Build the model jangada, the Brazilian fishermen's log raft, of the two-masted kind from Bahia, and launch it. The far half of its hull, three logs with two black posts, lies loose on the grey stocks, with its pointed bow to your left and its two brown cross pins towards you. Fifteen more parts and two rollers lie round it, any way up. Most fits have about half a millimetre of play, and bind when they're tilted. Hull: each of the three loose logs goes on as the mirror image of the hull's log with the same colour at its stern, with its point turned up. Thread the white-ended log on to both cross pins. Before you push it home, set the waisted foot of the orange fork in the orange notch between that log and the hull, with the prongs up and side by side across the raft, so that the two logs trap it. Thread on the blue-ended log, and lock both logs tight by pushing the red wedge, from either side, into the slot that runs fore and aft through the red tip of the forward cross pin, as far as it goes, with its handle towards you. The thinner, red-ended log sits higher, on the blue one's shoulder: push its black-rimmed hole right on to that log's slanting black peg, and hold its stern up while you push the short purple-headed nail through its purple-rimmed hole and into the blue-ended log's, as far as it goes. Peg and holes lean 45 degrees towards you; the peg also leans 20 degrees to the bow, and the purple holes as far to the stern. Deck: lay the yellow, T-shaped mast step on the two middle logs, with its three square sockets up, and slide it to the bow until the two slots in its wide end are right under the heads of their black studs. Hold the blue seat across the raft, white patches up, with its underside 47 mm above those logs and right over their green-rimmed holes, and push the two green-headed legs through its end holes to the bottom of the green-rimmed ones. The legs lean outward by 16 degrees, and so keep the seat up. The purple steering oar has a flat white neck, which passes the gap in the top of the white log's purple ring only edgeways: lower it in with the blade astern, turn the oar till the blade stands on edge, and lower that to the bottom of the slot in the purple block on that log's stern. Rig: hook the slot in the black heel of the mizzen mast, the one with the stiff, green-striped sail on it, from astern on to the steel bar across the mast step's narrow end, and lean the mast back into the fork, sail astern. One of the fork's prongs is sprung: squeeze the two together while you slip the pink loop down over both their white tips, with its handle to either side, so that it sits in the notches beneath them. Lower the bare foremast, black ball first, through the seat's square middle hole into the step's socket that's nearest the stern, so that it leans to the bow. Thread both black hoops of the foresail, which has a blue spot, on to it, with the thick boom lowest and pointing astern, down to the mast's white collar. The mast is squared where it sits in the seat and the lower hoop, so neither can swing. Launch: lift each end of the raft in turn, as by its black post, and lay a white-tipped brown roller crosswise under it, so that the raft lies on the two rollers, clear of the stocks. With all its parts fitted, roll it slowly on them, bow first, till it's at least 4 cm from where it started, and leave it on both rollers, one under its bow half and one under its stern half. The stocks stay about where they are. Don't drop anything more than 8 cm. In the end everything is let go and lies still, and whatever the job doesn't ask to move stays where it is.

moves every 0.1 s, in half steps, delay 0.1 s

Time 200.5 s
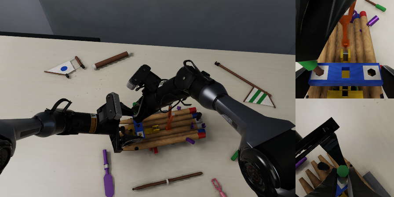C557 R488652342438576518549521585012 L491661332585549517519500402083

R504514496
R502510496
R502506498
hold
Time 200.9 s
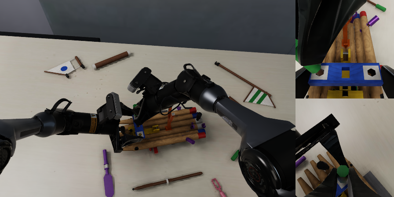C557 R488653341437575519549520585012 L491661332585549517520500402083

hold
R502508498
R502512496
R502512496
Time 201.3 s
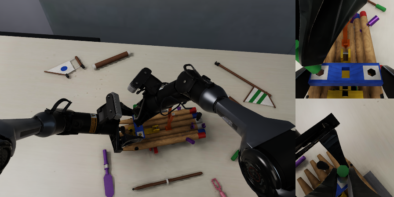C557 R488654341437575519549520585012 L491661332585549517520500402083

R502514496
R502516496
R502514496
R502510496
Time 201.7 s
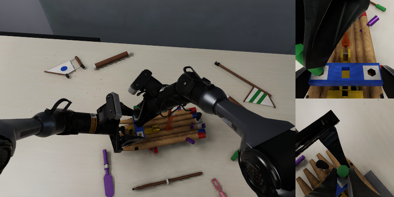C557 R488655341437575519549520585012 L491661332585549517520500402083

R502508498
R502508498
R502508498
R502508498
R502508498
R502508498
R502508498
R500506498
R500506498
R502506498498500500516
R502506498498500500516
R500506498498500498512
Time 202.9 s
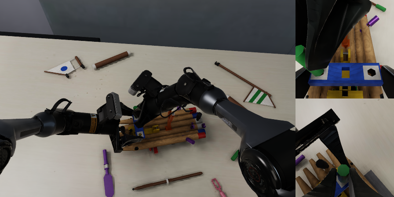C557 R489657340437576518548520585026 L491661332585549517520500402083

R498496502
R496490504
R496490504
R496490504
